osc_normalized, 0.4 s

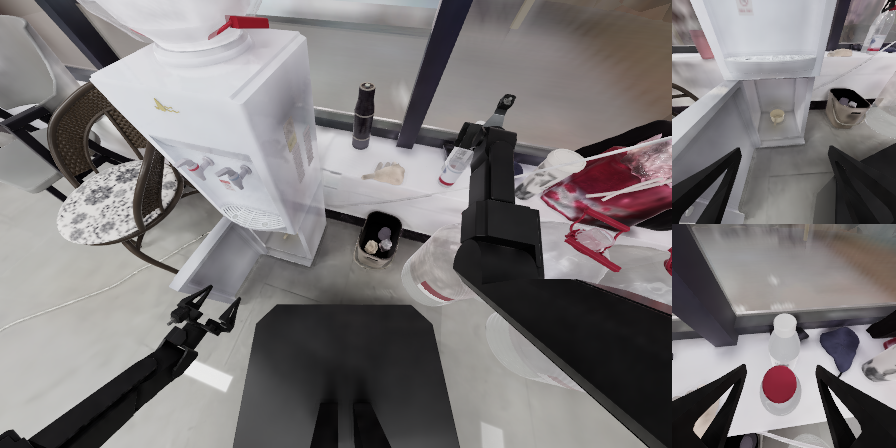R 754 -420 593, 79 -35 -50, -41 -91 0, 80. L 311 362 393, 91 -33 -25, -34 -94 1, 99. Base. Camera 218 24 979, 50 1 -87, 0 -100 0

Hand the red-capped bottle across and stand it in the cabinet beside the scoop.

[0.000, 0.000, 0.000, 0.000, 0.000, 0.000, 0.27, -0.001, -0.002, -0.001, 0.000, 0.000, 0.000, -0.99, 0.000, 0.000, 0.000]
